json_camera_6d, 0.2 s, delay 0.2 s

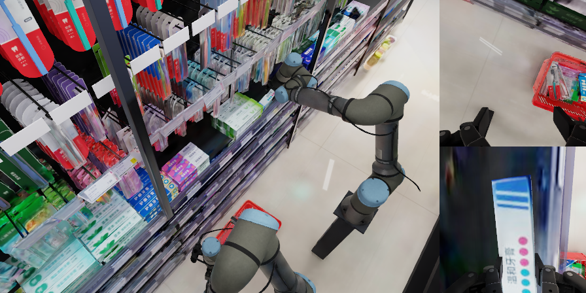R 286 -287 1701, -20 41 89, 73 67 -14, 44. L -33 582 1455, 0 58 81, 31 -77 55, 88. Camera 2054, 0 -58 -82
{"right": {"position": [0.286, -0.287, 1.701], "rotation": [0.650, -0.622, 0.437, 0.732, 0.666, -0.141], "gripper": 0.044}, "left": {"position": [-0.033, 0.582, 1.455], "rotation": [-0.952, -0.251, 0.176, 0.307, -0.775, 0.553], "gripper": 0.088}}

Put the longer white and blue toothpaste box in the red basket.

{"right": {"position": [0.323, -0.312, 1.639], "rotation": [0.714, -0.571, 0.406, 0.611, 0.791, 0.038], "gripper": 0.004}, "left": {"position": [-0.033, 0.582, 1.455], "rotation": [-0.952, -0.250, 0.175, 0.306, -0.775, 0.553], "gripper": 0.087}}
